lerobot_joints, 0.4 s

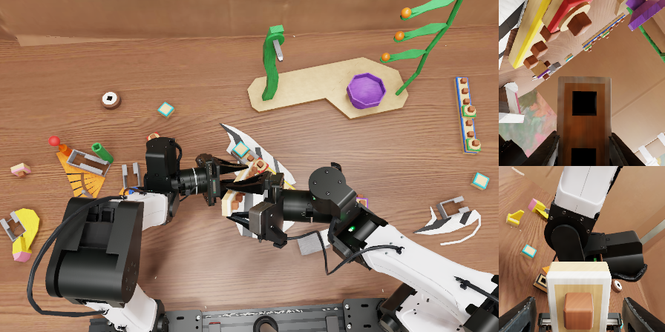R joints 40 77 30 32 -40 -48, 219 67 223, 17 97 -17, 78 -3 63, 57. L joints -8 104 34 31 68 -103, 310 47 108, 16 -96 -23, 78 -2 62, 31. Camera 44 46 888, 34 -2 -94, -6 -100 0
{"right_j1.pos": 40.4, "right_j2.pos": 76.7, "right_j3.pos": 30.3, "right_j4.pos": 31.6, "right_j5.pos": -40.1, "right_j6.pos": -47.7, "right_grip.pos": 60, "left_j1.pos": -8.2, "left_j2.pos": 103.8, "left_j3.pos": 34.1, "left_j4.pos": 31.3, "left_j5.pos": 67.8, "left_j6.pos": -103.2, "left_grip.pos": 33}

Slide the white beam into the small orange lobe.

{"right_j1.pos": 40.4, "right_j2.pos": 76.7, "right_j3.pos": 30.4, "right_j4.pos": 31.4, "right_j5.pos": -40.2, "right_j6.pos": -47.7, "right_grip.pos": 0, "left_j1.pos": -8.2, "left_j2.pos": 103.9, "left_j3.pos": 34.1, "left_j4.pos": 31.3, "left_j5.pos": 67.8, "left_j6.pos": -103.3, "left_grip.pos": 0}
